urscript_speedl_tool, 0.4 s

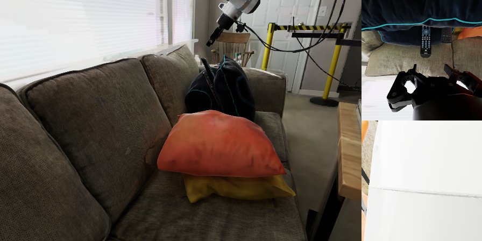R 152 116 1246, -54 82 18, -29 2 -96, 88. Camera 571, 0 41 91, 100 0 0

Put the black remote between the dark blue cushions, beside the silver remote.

halt
